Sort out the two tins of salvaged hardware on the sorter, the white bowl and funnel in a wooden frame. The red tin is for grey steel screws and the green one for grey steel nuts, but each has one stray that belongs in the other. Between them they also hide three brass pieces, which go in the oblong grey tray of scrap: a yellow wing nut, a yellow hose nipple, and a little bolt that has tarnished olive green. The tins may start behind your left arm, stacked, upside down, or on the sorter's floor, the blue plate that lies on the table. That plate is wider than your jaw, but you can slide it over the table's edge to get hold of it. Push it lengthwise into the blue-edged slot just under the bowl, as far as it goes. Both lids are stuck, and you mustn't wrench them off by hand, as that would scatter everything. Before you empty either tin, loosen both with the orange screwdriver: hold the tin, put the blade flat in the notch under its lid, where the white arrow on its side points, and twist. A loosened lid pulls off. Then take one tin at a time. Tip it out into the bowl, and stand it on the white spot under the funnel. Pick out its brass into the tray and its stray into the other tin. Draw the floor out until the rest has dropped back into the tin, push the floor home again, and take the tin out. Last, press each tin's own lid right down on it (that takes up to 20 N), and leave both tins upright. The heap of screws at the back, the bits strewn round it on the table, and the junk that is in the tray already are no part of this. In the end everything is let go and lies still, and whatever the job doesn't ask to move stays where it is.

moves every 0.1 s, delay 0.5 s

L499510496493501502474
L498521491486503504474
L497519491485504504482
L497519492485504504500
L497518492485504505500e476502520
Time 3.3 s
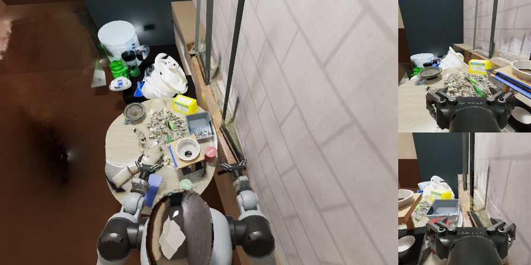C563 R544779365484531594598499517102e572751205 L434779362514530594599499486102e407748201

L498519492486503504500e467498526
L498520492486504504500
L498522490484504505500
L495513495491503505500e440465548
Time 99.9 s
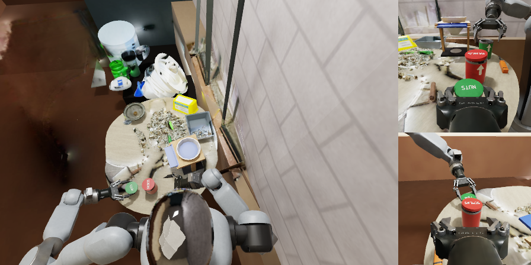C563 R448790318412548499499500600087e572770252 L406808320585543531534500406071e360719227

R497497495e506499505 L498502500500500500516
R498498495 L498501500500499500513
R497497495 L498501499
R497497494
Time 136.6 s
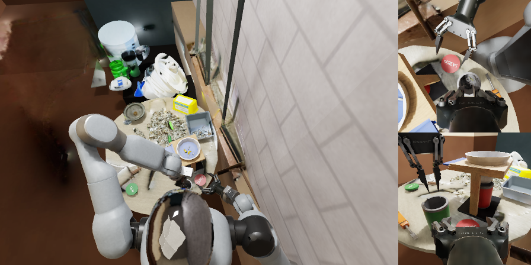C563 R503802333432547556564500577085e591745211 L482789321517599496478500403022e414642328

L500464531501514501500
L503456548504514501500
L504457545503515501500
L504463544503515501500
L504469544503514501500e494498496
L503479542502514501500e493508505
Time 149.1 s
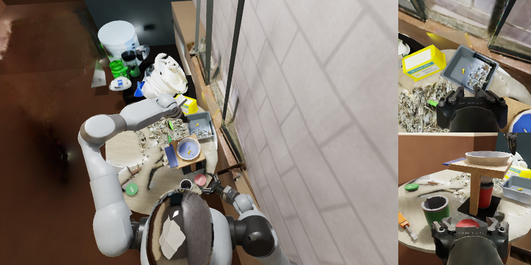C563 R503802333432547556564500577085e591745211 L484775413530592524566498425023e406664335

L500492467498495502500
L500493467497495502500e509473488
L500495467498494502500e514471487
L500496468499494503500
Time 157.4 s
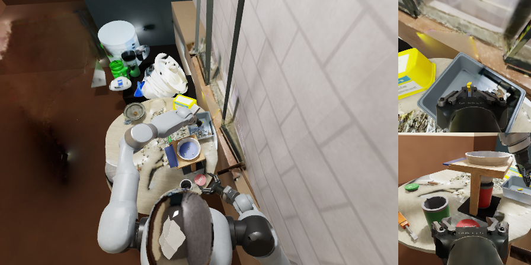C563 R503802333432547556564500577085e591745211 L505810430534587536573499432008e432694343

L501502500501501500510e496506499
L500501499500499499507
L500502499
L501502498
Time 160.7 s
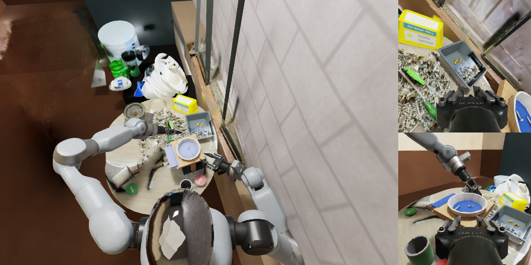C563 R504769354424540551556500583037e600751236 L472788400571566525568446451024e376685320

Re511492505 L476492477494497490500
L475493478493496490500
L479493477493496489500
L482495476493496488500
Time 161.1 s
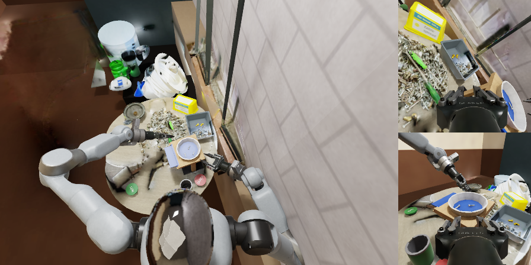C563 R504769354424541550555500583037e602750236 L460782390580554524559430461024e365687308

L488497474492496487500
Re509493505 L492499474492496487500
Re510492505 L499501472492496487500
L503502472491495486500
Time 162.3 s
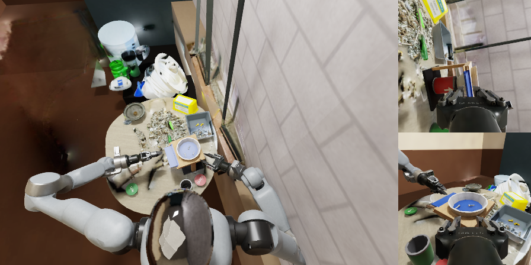C563 R504769354424541550555500583037e607746238 L449776362594513530516402492024e355694289

Re507493505 L504501492497499496500
Re509492506 L503501492498499496500
L504502491498500496500
L504501494498499497500e500506497
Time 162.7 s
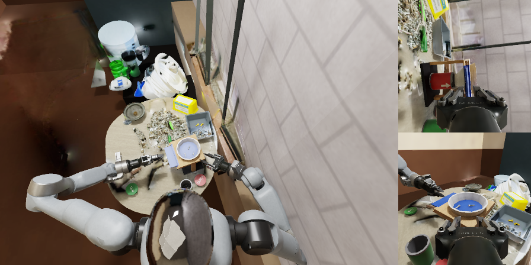C563 R504769354424541550555500583037e609744240 L451777357594506533507400497024e356697289

L502502497e499504495
hold
hold
hold
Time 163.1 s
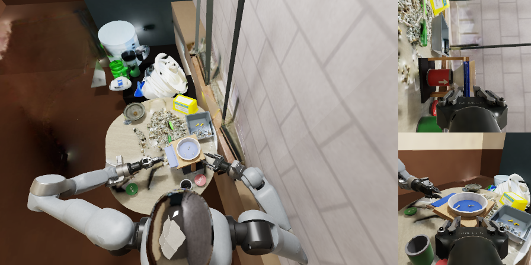C563 R504769354424541551555500583037e611742241 L452777354594502534502400499024e356698289

hold
hold
hold
Re490510496
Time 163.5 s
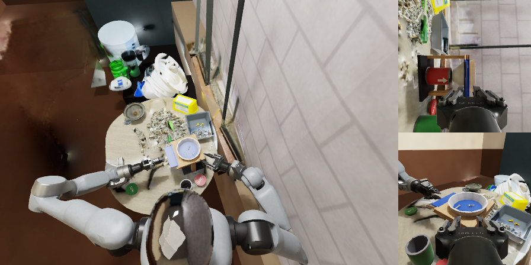C563 R504769354424541550555500583037e611742241 L453777353594499535499400501024e356700289

Re479519491
Re473523489
R501499502e472522489
R501499502e471522491
R501499502e470521491
R501499502e469519492
R502499502e468518493
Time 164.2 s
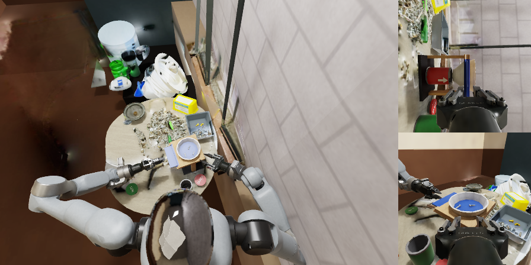C563 R503769353424541550555500584037e606747238 L453777353594500535499400501024e356700289

R502499501e468517494
R502500501e467516495
Re470514497
R501499502
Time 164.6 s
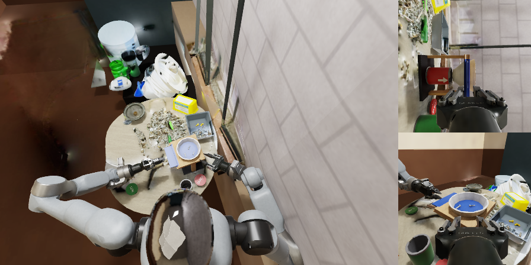C563 R503769353424541550555500584037e594755234 L453777353594500535499400501024e356700289

R501499502
R502500501
R502501501
hold
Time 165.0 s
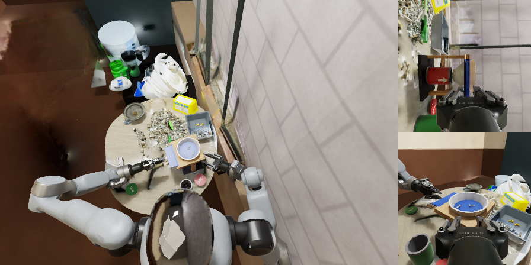C563 R503769353424541550555500584037e583761232 L453777353594500535499400501024e356700289

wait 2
R499505502 L507501504
R497509503 L512501507
R495509503 L514500507
R496507502 L510501506
R496506502 L508500504
R497507502 L507500503
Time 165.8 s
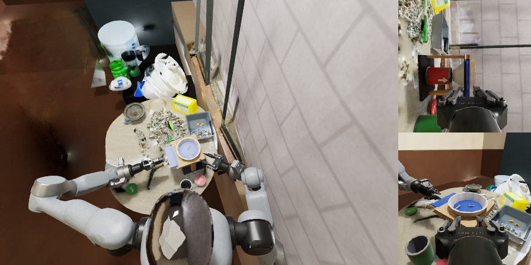C563 R503769354424540550555500583037e579763232 L453777353594500535499400501024e356700289

R497507501 L506500503
R498506500 L506499502
R498506500 L505499502
R499507499 L506499502
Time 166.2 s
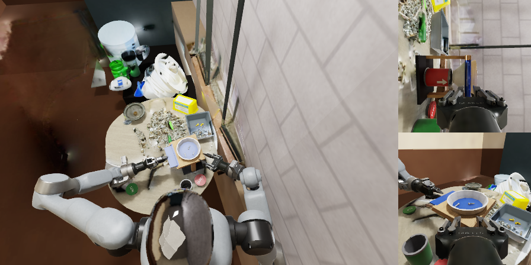C563 R502773355424541551555500583037e578764232 L458778355594500535499400501024e357701292

R500508499 L505499502
R500507498 L503499501500500500495
R500507498 L502500501500500500495
R500507498 L501499501501500500493
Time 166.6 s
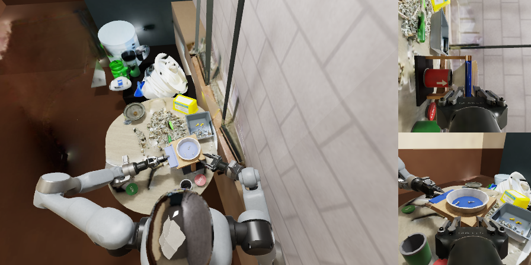C563 R502775356424540551555500583037e577764232 L459778356594500535500400501024e358702292

R500507498 L501499502501500500493
R500507498 L501499502500500500493
R500507498 L501499501500500499494
R500507498 L501499501501500499495
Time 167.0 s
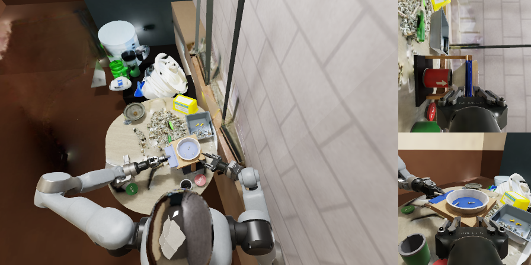C563 R501775356423539551555499583037e577764232 L461778356594500535500400502021e358702293

R500507498 L501500501501500500495
R500507498 L500500502500500501495
R500507498 L500500502500500500495
R500507498 L500500502500500500495
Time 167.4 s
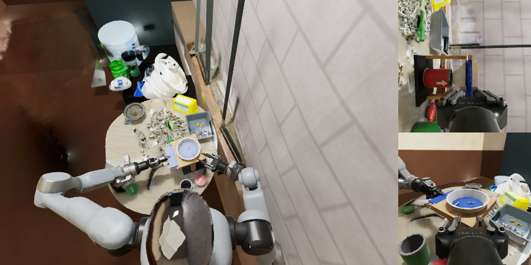C563 R501775356423539551555499583037e577764232 L461778356594500535500400502012e358702293

R500507498
R500507498
R500507498 L500500502501500500506
R500507498 L500500502
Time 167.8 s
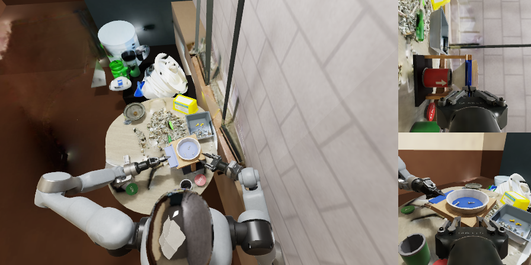C563 R501775356423539551555499583037e577764232 L461778356594500535499400501005e358702293

R500507498 L500499501
R500507498 L500499501
R500507498
R500507498
R500507498
R500507498
R500507498
R500507498
R500507498
R500507498
R500507498
R500507498
R500507498
R501507498
R501507498
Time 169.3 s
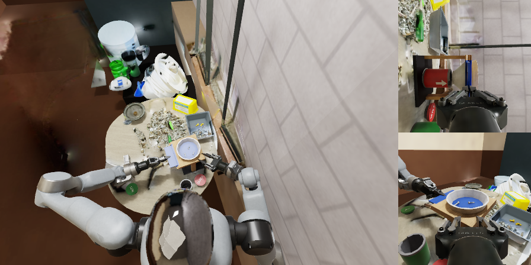C563 R501775356423539551555499583037e577764232 L461778356594500535499400501005e358702293

R500507498
R500507498
R500507498 L490500497
R500507498 L479500493
R501507498 L473500492
R501507498 L474501492
R500507498 L475501492
R500507498 L473501491
R501507498 L474501491e493498483
R501507498 L476501492e493499483
R500507498 L484501496
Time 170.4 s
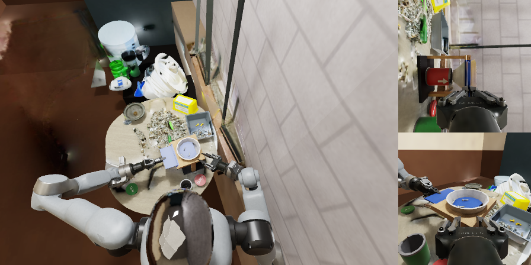C563 R501775356423539551555499583037e577764232 L455778354594499535499400501005e357701290

R500507498 L487501497
R501507498 L488500495
R501507498 L487500495
R500507498 L492501497
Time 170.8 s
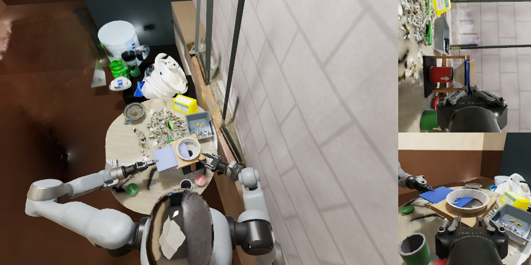C563 R501775356423539551555499583037e577764232 L444777350594499534499400501005e354699285

R500507498 L493501497
R501507498 L492501496
R501507498 L491501496
R500507498 L491501496
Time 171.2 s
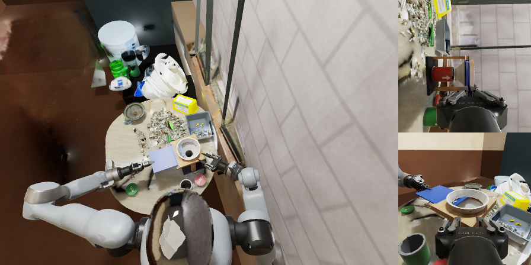C563 R501775356423539551555499583037e577764232 L439777349594500535499400500005e353699282

R500507498 L492501496
R501507498 L494501497
R501507498 L497501498
R500507498 L498501498
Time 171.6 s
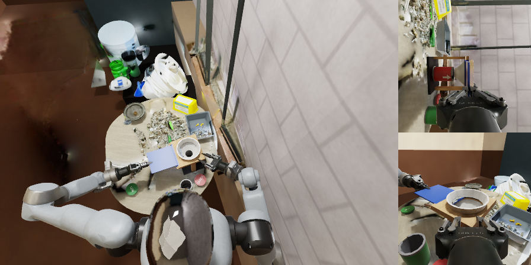C563 R501775356423539551555499583037e577764232 L436777348594499535499400500005e353699281

R500507498 L498501498
R501507498 L498501498
R501507498 L499501498
R500507498
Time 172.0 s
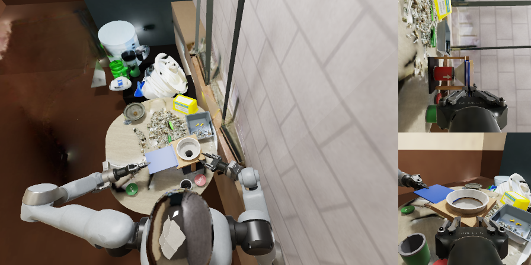C563 R501775356423539551555499583037e577764232 L434777347594499535499400500005e353698281

R500507498
R501507498
R501507498
R500507498
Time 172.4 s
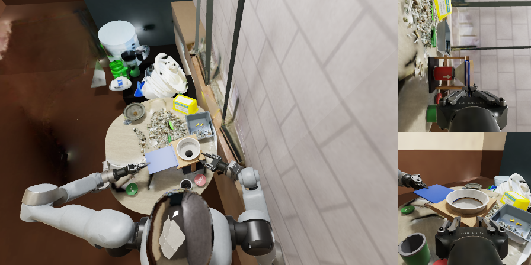C563 R501775356423539551555499583037e577764232 L434777347594499535499400500005e353698281

R500507498
R501507498
R501507498
R500507498 L510500504500500500508
R500507498 L521500507
R501507498 L528499509
R501507498 L529499509
R500507498 L528499508
R500507498 L528499508
R501507498 L528499508e503508505
